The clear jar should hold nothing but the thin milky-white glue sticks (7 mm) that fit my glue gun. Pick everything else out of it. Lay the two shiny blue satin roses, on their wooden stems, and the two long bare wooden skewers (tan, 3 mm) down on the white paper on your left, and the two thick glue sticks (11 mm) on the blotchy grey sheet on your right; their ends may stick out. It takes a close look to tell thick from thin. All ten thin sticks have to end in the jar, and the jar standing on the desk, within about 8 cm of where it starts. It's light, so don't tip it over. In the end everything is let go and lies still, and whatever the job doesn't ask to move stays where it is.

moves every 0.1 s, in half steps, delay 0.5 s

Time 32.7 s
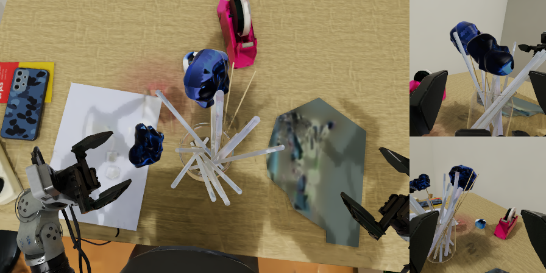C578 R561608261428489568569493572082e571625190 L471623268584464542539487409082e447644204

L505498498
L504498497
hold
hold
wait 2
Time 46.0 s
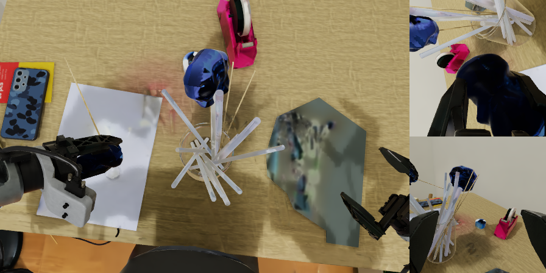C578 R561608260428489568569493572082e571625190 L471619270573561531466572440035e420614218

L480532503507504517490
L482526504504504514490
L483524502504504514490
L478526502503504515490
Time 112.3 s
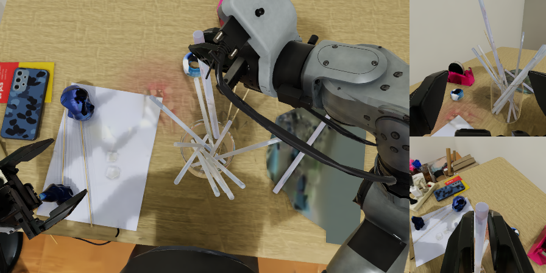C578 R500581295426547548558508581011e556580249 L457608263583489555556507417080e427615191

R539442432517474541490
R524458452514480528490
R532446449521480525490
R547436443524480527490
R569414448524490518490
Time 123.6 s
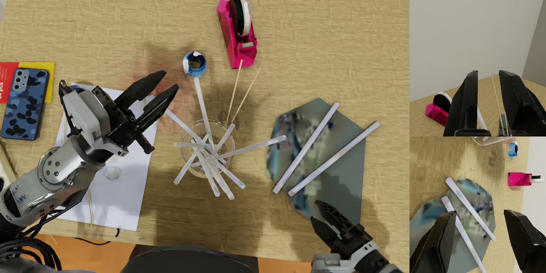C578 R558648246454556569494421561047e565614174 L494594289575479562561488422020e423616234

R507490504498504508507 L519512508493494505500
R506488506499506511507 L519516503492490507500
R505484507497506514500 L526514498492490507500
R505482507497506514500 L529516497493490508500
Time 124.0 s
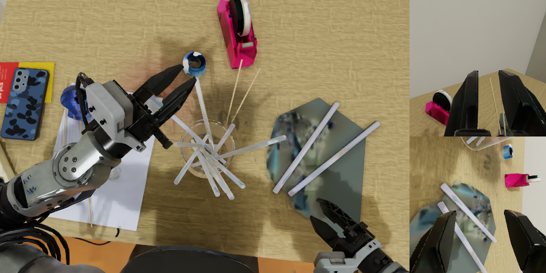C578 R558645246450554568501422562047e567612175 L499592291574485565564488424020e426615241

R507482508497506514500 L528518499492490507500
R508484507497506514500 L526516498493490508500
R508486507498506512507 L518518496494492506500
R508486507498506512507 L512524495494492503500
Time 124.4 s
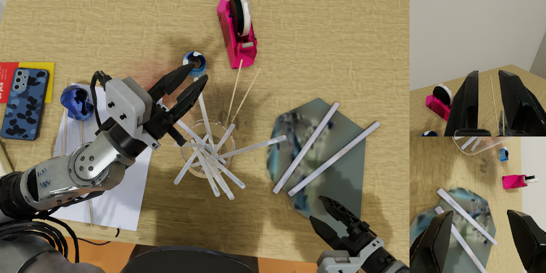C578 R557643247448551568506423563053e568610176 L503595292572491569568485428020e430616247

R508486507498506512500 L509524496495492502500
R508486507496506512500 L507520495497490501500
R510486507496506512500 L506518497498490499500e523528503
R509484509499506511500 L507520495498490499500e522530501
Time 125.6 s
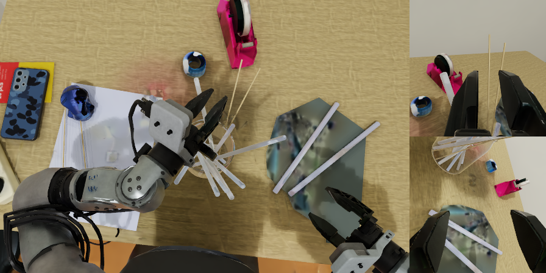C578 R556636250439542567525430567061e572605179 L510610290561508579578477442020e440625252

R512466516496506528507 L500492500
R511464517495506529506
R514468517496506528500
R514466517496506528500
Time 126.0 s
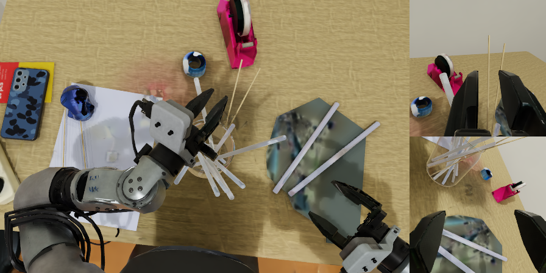C578 R555631251433535566537438569070e574602181 L510610290561507579578477442020e441625252

R516464517496506528500
R516466517496506528500
R517466516497506526500
R516470513497506523500
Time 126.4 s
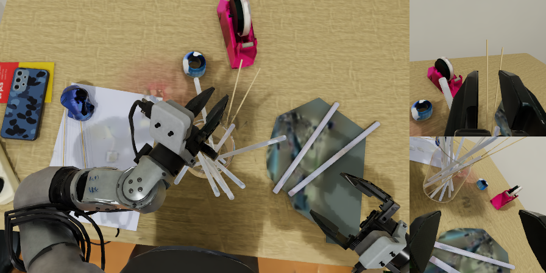C578 R555626253429525566548449571077e575600183 L510609290561505579578478441020e441625252

R516472513498504521500
R514474512499504518500
R512476511500504516500
R515480510499504515500
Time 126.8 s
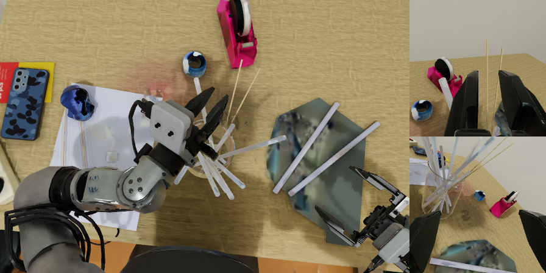C578 R556621255427515566557461572078e577599185 L510608290561505579578478441020e441625252

R513480509500502513500
R511480508501502512500
R511482508500502509500
R511484508500502509500
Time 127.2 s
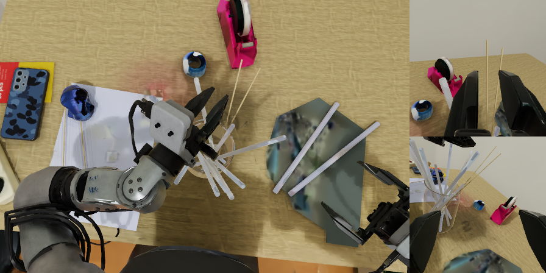C578 R557617257426506567563471572078e577599187 L510608290561505579578478441020e441625252

R511486508502502505500
R511484508502504505500
R511486508502504505500
R511484508502502505500
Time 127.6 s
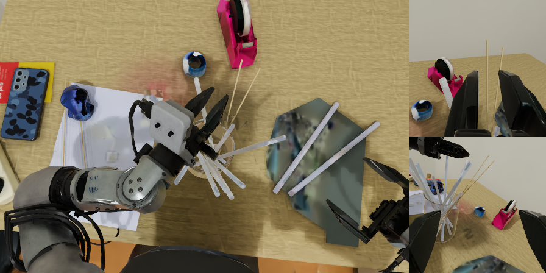C578 R558614258426500567566479573078e577599187 L510608290561505579578478441020e441625252

R510482507502502505500
R511484506502502505500
R512484507503502506500
R510482507503502506500
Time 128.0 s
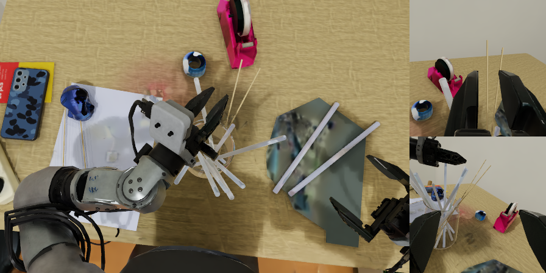C578 R559612259426497567567484573078e578599188 L510608290561505579578478441020e441625252

R511484508501502507500
R511486506500502504500
R509488505
R509490505
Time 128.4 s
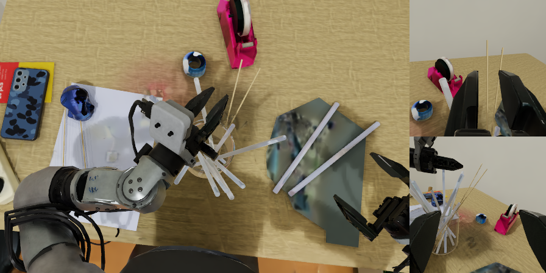C578 R559611259427493568568489573078e578599188 L510608290561505579578478441020e441625252

R507492504505502496500
R507492504505502496500
R507492504505502496500
R507492504505502496500
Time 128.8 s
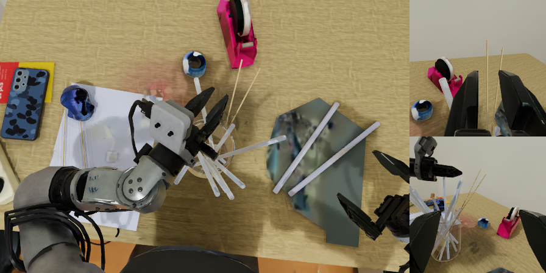C578 R560609260427490568568494573078e578599188 L510608290561505579578478441020e441625252

R505494503
R504496502
hold
hold
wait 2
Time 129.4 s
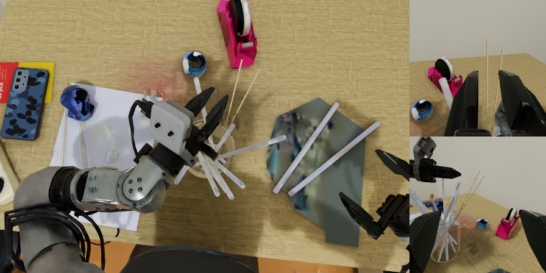C578 R560608260427489568569493572078e578599189 L510608290561505579578478441020e441625252

L509500509
L516498517499500497500
L517500523
L518504526
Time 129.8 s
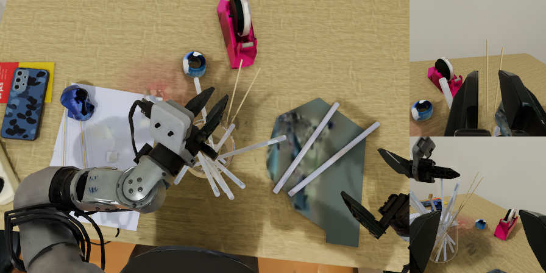C578 R561608260428489568569492572078e578599189 L510608290561505579578478441020e441625253

L520502527498500499500
L519504524
L519506524
L520504527
L516504520
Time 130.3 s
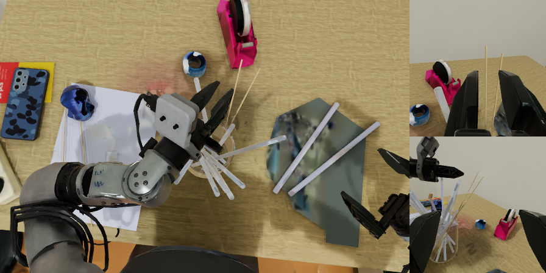C578 R561608260428489568569492572078e578599189 L513607293561504579578477442020e444625254

L515506522
L519506524
L516502520
L512504516
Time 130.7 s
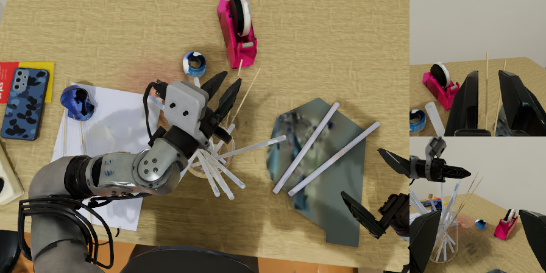C578 R561608260428489568569492572078e578599189 L516607296561504579578476442020e447625256

L510502510
L510502507500500500480
L505500503502500501480
L502500501503500499491
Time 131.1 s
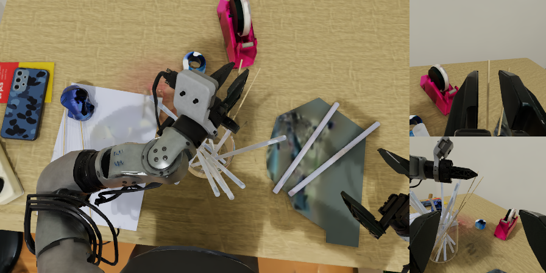C578 R561608260428489568569492572078e578599189 L519608300561504579578476442020e449624258

hold
hold
hold
hold
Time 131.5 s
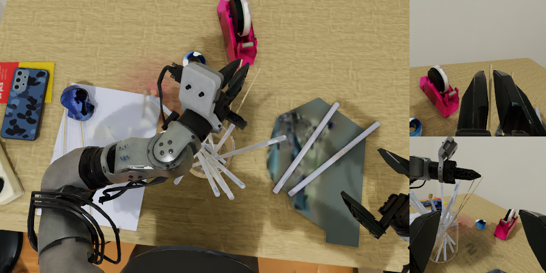C578 R561608260428489568569492572078e578599189 L520608302560505580578476442005e451624258

hold
L502490505
L501478510
L502470513499498502499
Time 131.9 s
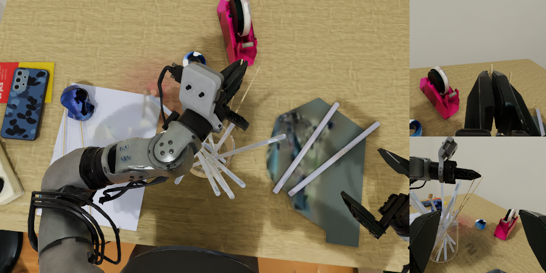C578 R561608260428489568569492572078e578599189 L520608302560504580578477442002e451624258

L501478510
L501482510
L502478513497498501499
L504470514
L505470516499498502499
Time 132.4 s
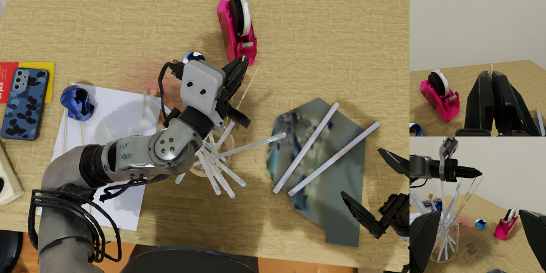C578 R561608260428489568569492572078e578599189 L520606303560503580578478442002e452623259

L502472517
L502478513
L502478513499498502499e516488509
L505474512e518486510
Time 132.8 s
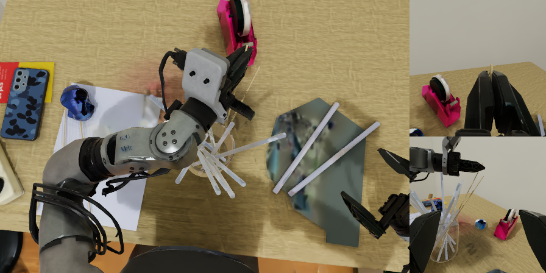C578 R561608260428489568569492572078e578599189 L521601305559503580579479443002e453620261

L504468514501498503499
L500466516
L504468514501500503499
L504468514
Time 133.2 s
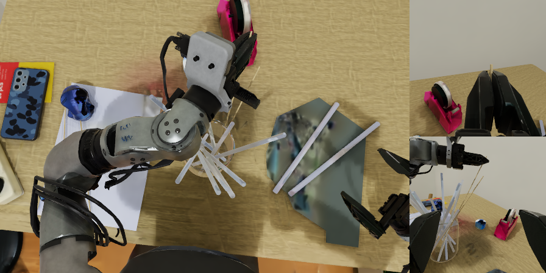C578 R561608260428489568569492572078e578599189 L521597307558504581580480443002e455616263

L505468512501500503499
L505468512
L508470511501500503499
L507470513
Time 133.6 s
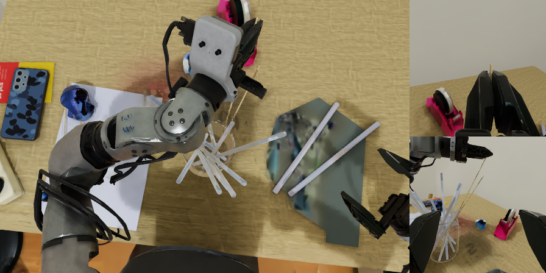C578 R561608260428489568569492572078e578599189 L522592310558503582581482444002e458613265

L507468513501500503499
L505468512
L505468512501500503499
L508470511
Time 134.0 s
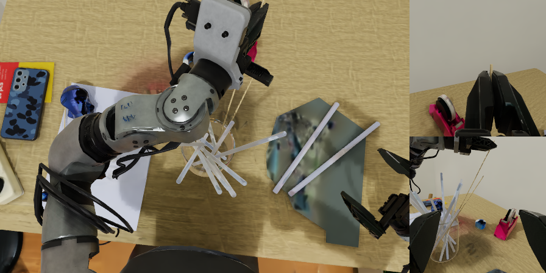C578 R561608260428489568569492572078e578599189 L523586312557503582582485444002e460608266

L505482507
L504492502
hold
L501498498
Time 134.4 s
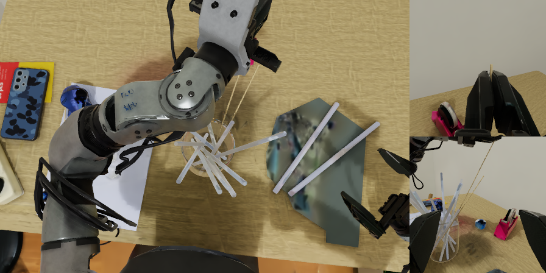C578 R561608260428489568569492572078e578599189 L524581314556503583582487445002e462603267

L502496496
L502496496
L501496498
hold
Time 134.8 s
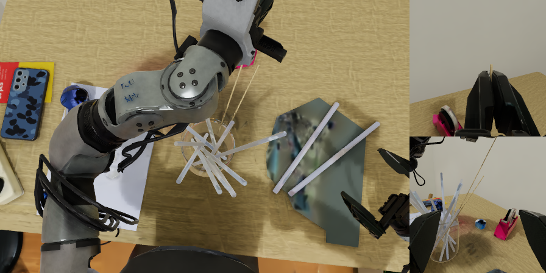C578 R561608260428489568569492572078e578599189 L525578316556503583582487445002e463600267

hold
hold
hold
L502488505
L503478511501500503499
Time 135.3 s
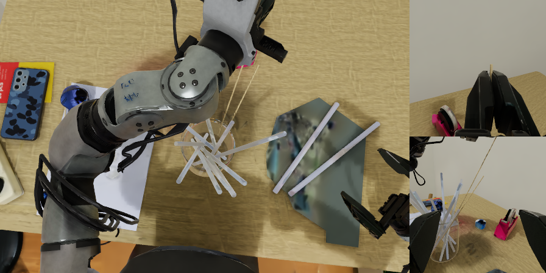C578 R561608260428489568569492572078e578599189 L525578316557503582582487444002e463600267

L503474515
L505476516498498504499
L504478518
L504478518498496504499
L502478522
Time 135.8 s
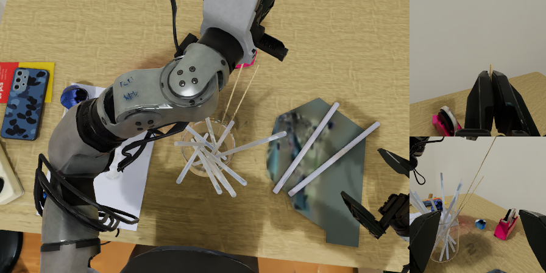C578 R561608260428489568569492572078e578599189 L525576316557503582582487444002e463599267

L500488516
L491488513497496505499
L486484509496498507499
L482476508494498506499
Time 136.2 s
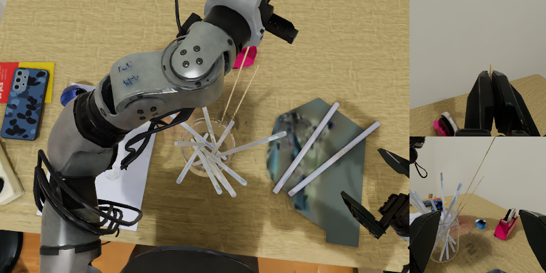C578 R561608260428489568569492572078e578599189 L526570318556504583582488444002e466593267

L480480507493498505499
L480482507490500506499
L480482507490500506499
L482486508490500506499
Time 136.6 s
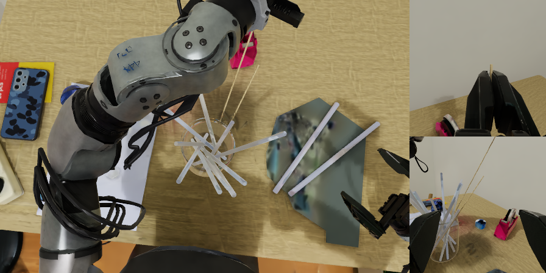C578 R561608260428489568569492572078e578599189 L525567320555505583583489446002e468589266

L478502506492500507499
L470510504493500510499
L467512503492500511499
L469512499492502511499
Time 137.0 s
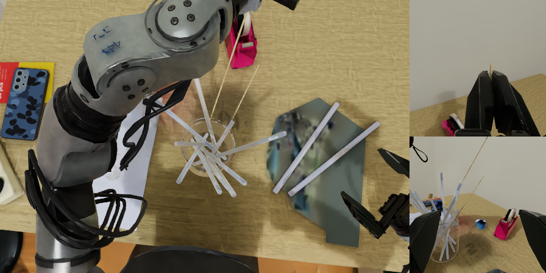C578 R561608260428489568569492572078e578599189 L522561321555509583584489446002e468582264

L470512497492502511499
L467514498492502511499
L470512497492502511499
L475512500493502510499
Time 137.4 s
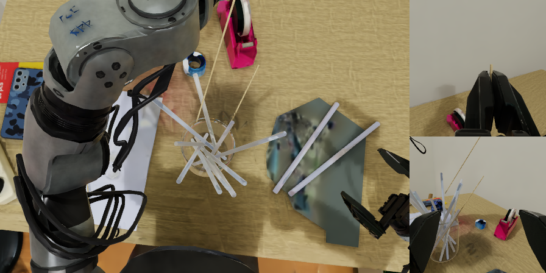C578 R561608260428489568569492572078e578599189 L517559322554514583584490447002e467578262

L475518505495500509499
L472524510495498509499
L471526512495500509499
L474530511494500511499
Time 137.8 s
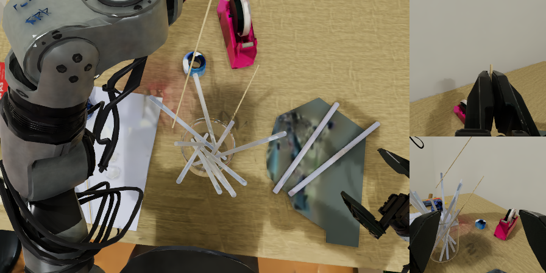C578 R561608260428489568569492572078e578599189 L512560321555521581584492446002e464575260

L470530513494500511499
L468530512494500511499
L470532513494500511499
L475526512497498510499
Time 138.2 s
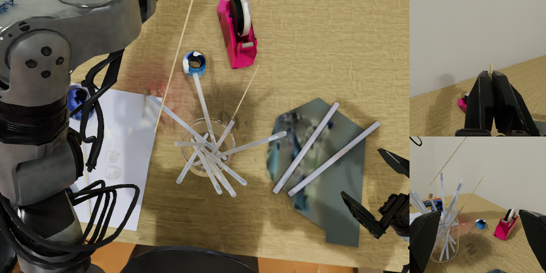C578 R561608260428489568569492572078e578599189 L507561321555525580583492445002e462574259

L477528513495498509498
L477532513495498509499
L475534516495498509498
L475536516495498509498
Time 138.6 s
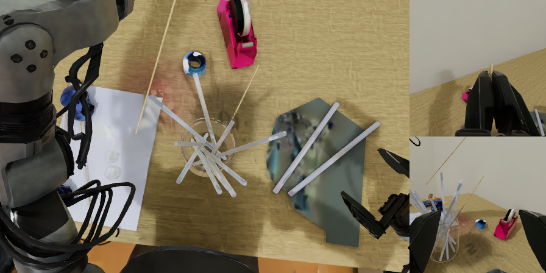C578 R561608260428489568569492572078e578599189 L503564322555529578582494444002e459574259

L478534515497498510499
L476534514495498509498
L476532514495500509499
L480528512495500509499
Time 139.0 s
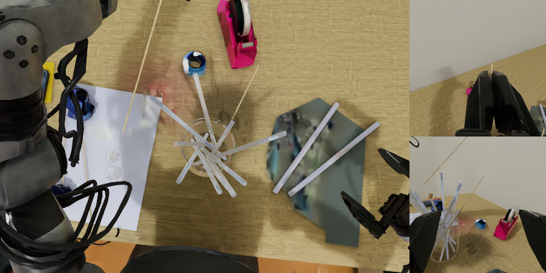C578 R561608260428489568569492572078e578599189 L499568323554533577583495444002e457575259

L476530514495496509498
L476532514495496509499
L476536514495496509499
L477536513495498509498
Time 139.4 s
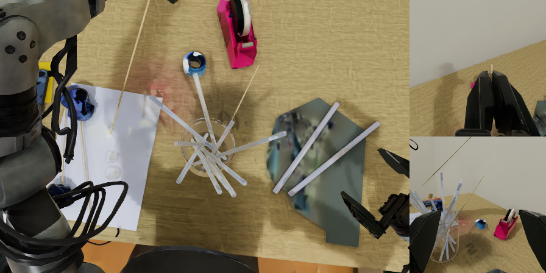C578 R561608260428489568569492572078e578599189 L495572325553536576583496444002e455576260

L478534511495498509498
L478532511495498509498
L477534513493498508499
L480530512496498507499
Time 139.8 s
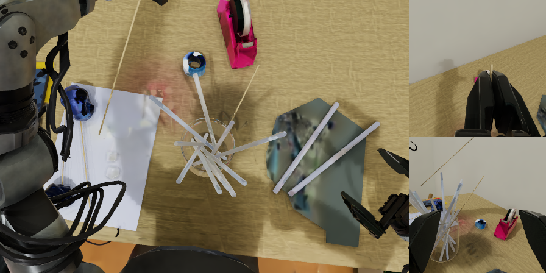C578 R561608260428489568569492572078e578599189 L491576327552540575583497444002e454577260

L480532512494496506499
L479534509493496508498
L482536508493496508499
L476538510493494508499
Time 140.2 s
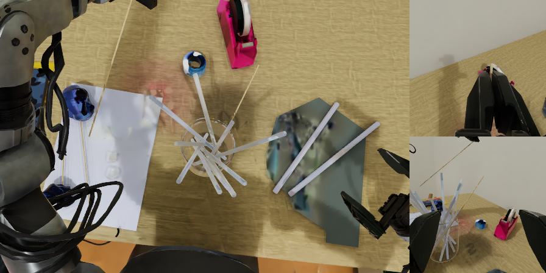C578 R561608260428489568569492572078e578599189 L488581328550544574583498445002e453578260

L476538510493494508499
L479534509495496509499
L479536509493496508499
L483530507495496509499
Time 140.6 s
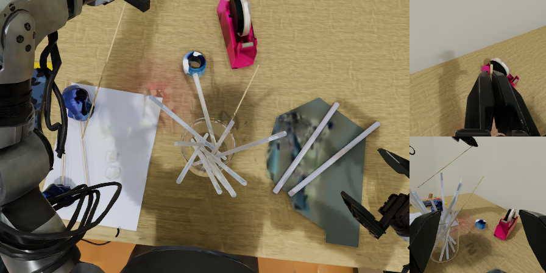C578 R561608260428489568569492572078e578599189 L485585329549548573584498446002e452579260

L485532508493496508499
L482534508493494508499
L480540507492494507499
L481540506492494507499
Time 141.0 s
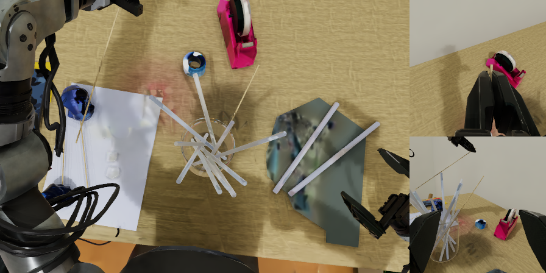C578 R561608260428489568569492572078e578599189 L481590330545552573585498448002e451581261

L481538506493494508499
L481536506493494508499
L481536506493494508499
L484532505494496506499
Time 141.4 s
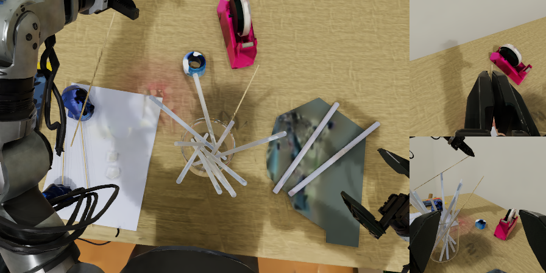C578 R561608260428489568569492572078e578599189 L479595331543556571586499450002e451582261

L484534505494494506499
L481534506494492506499
L484536505494492506499
L487534502493494505499
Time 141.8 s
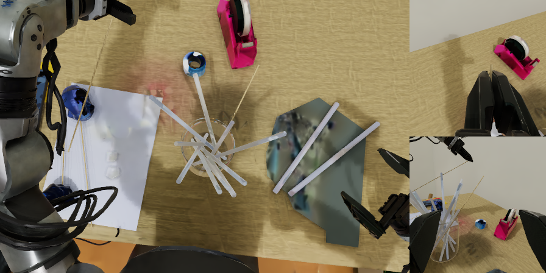C578 R561608260428489568569492572078e578599189 L477600332539560570588499452002e450584261

L490536501494494503499
L488536501493494505499e502522508
L488538501491494504499
L487526502494494506499
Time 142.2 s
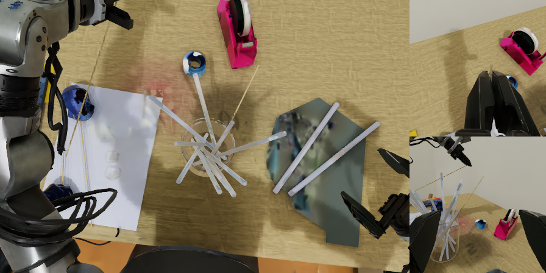C578 R561608260428489568569492572078e578599189 L473607332534564569590500456002e450586262

L486526501495492504499
L486534501493492505499
L489536499493492505499
L492536498494492503499
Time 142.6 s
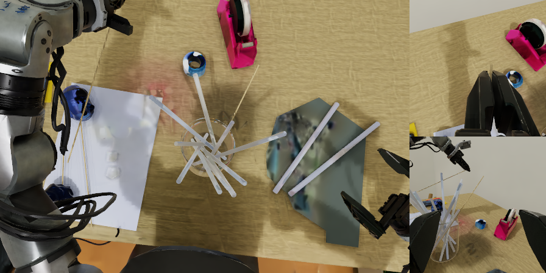C578 R561608260428489568569492572078e578599189 L472612332531567567591499459002e449589263

L490538497492492502499
L492532498494494503499
L490534497494492503499
L492534498494494503499
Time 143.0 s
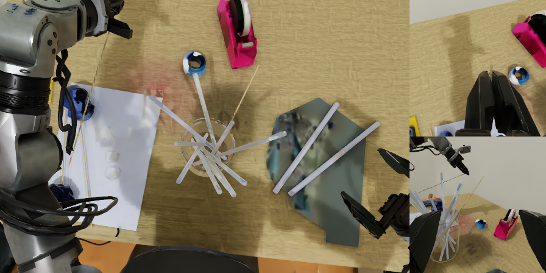C578 R561608260428489568569492572078e578599189 L470616333527570566593500463002e450591263

L496530495494494503499
L496530495494492503499
L492536493492490502499
L495536493492492502499
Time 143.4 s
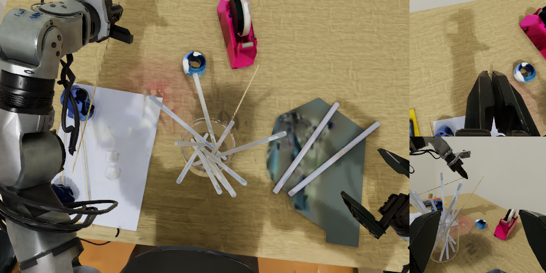C578 R561608260428489568569492572078e578599189 L468622332522573565595500467002e450593264

L495534493494494503499
L493534492492492502499
L495532493492492502498
L496526495494494503498
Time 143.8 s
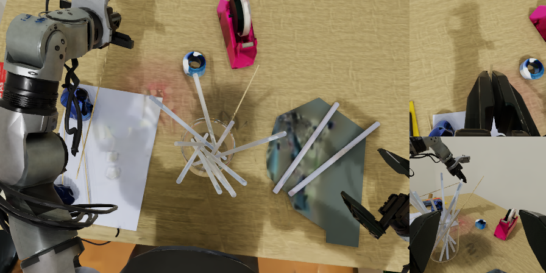C578 R561608260428489568569492572078e578599189 L466628332518576563596500472002e449596264

L493530492494494503498
L491532491494492503498
L493532487492492502498
L492530489492492502498
